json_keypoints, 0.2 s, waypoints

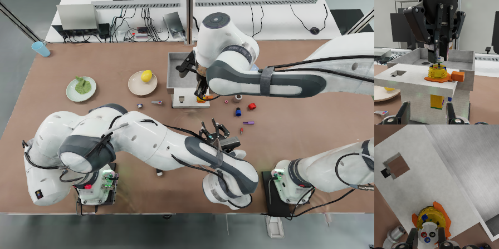R 334 -50 307, -1 1 -100, 87 -50 -1, 25. L 205 -72 270, 95 27 -17, 27 -96 0, 42. Camera -54 20 937, 35 1 -94, -1 -100 -1
{"right": {"points": [334.9, -50.5, 426.9, 314.8, -38.5, 307.1, 353.6, -60.6, 306.7]}, "left": {"points": [90.9, -104.2, 290.6, 213.1, -101.7, 270.0, 196.0, -41.8, 270.0]}}

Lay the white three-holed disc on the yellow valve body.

{"right": {"points": [335.1, -48.9, 425.1, 326.6, -44.6, 305.1, 344.2, -54.4, 305.2]}, "left": {"points": [90.9, -104.1, 290.5, 213.1, -101.7, 269.8, 196.1, -41.9, 269.8]}}
